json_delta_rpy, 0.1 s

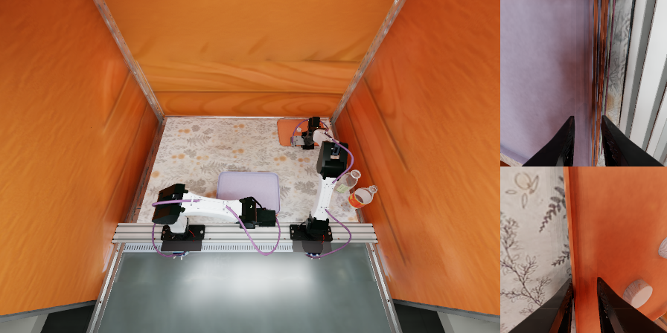R 525 -346 18, 41 -1 -91, 91 2 41, 22. L 65 0 102, 37 0 -93, -93 3 -37, 22. Camera -176 4 944, 50 -2 -86, 0 -100 2

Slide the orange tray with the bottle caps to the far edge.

{"right": {"position": {"x": -0.4, "y": -0.1, "z": 0.0}, "grip": 0.24}, "left": {"position": {"x": 0.0, "y": -0.3, "z": -0.1}}}
